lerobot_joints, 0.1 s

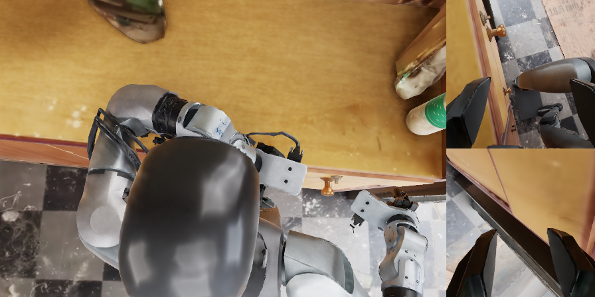R joints 39 -47 -19 -16 -32 5 30, 119 -381 117, 50 -24 -83, 79 -25 55, 40. L joints -88 21 -59 -25 -99 71 15, 109 -111 233, -20 -60 -77, -97 24 6, 70. Camera 64 -13 863, 16 2 -99, 13 -99 0
{"right_j1.pos": 38.6, "right_j2.pos": -46.8, "right_j3.pos": -19.0, "right_j4.pos": -16.0, "right_j5.pos": -32.4, "right_j6.pos": 5.4, "right_j7.pos": 30.0, "right_grip.pos": 49, "left_j1.pos": -88.5, "left_j2.pos": 20.5, "left_j3.pos": -59.3, "left_j4.pos": -24.8, "left_j5.pos": -98.6, "left_j6.pos": 70.6, "left_j7.pos": 15.0, "left_grip.pos": 86}

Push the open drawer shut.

{"right_j1.pos": 40.0, "right_j2.pos": -50.4, "right_j3.pos": -20.4, "right_j4.pos": -2.0, "right_j5.pos": -30.0, "right_j6.pos": -16.5, "right_j7.pos": 18.0, "right_grip.pos": 49, "left_j1.pos": -88.5, "left_j2.pos": 20.5, "left_j3.pos": -59.3, "left_j4.pos": -24.8, "left_j5.pos": -98.6, "left_j6.pos": 70.6, "left_j7.pos": 15.0, "left_grip.pos": 87}
